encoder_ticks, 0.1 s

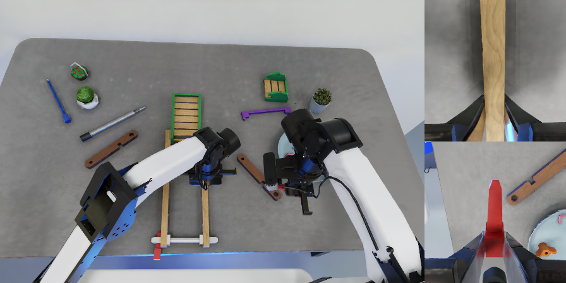R joints 19 84 85 -89 3 -71, 244 -240 190, -1 -5 -100, 100 -3 0, 16. L joints -48 136 116 -68 -1 -49, 316 -44 17, 0 0 -100, 3 -100 0, 16. Camera 3 -1 842, 48 -7 -88, -1 -100 8
2260,3007,3018,1032,2086,1244,16,1502,3595,3363,1274,2035,1489,16

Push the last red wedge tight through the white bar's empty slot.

2307,2954,2975,999,2053,1423,0,1502,3595,3363,1274,2035,1489,0
